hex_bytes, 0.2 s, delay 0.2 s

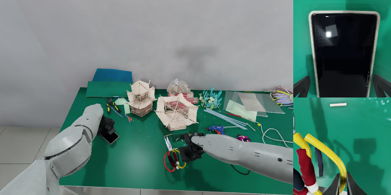R 211 814 303, -8 100 3, 99 8 14, 10. L -277 889 513, 11 99 -8, -64 1 -77, 89. Base. Camera 909, 0 73 69, 100 0 0

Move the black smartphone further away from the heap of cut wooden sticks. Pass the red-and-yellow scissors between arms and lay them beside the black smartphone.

87272F82881881F810FFF8128146C78107F28080C7800800800
